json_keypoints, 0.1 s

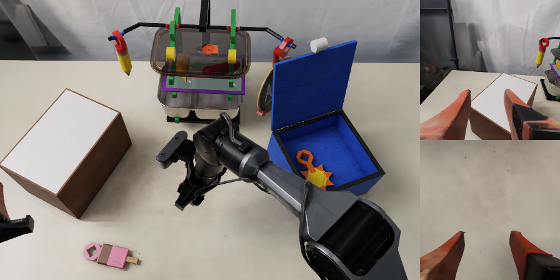R 287 2 114, 3 15 -99, 82 -57 -7, 56. L 192 330 322, 97 19 -17, 19 -98 -3, 39. Camera -20 -20 849, 50 0 -86, 1 -100 0
{"right": {"points": [284.4, -16.2, 233.0, 256.2, 23.7, 116.9, 318.6, -20.1, 111.8]}, "left": {"points": [76.1, 307.3, 342.5, 197.7, 301.3, 321.5, 186.6, 359.0, 323.0]}}

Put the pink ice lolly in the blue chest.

{"right": {"points": [271.7, 14.1, 223.6, 240.9, 54.0, 108.0, 306.5, 12.9, 102.3]}, "left": {"points": [76.1, 307.2, 342.4, 197.8, 301.1, 321.3, 186.4, 359.6, 322.8]}}
